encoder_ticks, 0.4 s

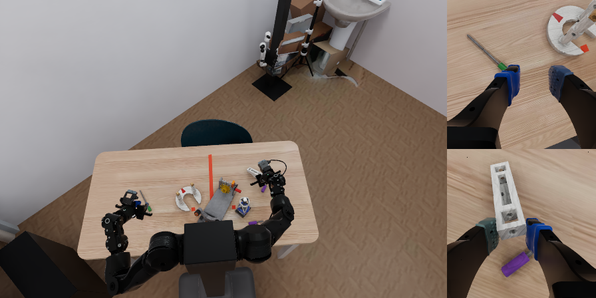R joints 44 39 -43 36 42 28 -18, 397 -260 73, 52 21 -83, 36 -93 -1, 27. L joints 22 -47 -33 100 -66 -33 57, 247 295 209, 59 -31 -75, -34 -93 12, 30. Camera -162 -38 1334, 50 -3 -86, -8 -100 -1
2550,2488,1556,2463,2520,2363,1845,27,2301,1512,1671,3185,1300,1669,2693,30

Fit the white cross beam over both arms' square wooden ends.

2498,2597,1624,2736,2658,2291,1657,0,2410,1604,1650,3282,1501,1598,2466,52
